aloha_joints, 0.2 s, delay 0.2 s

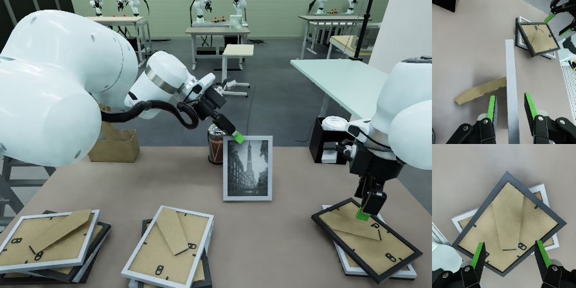R joints 30 -30 -13 -154 -7 124 -41, 351 -303 117, 1 0 -100, 92 -39 1, 71. L joints -33 33 15 -81 -62 98 77, 576 -24 168, -32 -73 -61, -86 -3 50, 43. Camera -68 47 565, 84 0 -54, 0 -100 0
[-0.574, 0.575, 0.267, -1.421, -1.089, 1.706, 1.345, 0.48, 0.515, -0.529, -0.225, -2.689, -0.129, 2.157, -0.718, 0.80]

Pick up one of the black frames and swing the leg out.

[-0.520, 0.562, 0.290, -1.372, -1.068, 1.612, 1.329, 0.47, 0.515, -0.529, -0.225, -2.689, -0.129, 2.157, -0.718, 0.80]
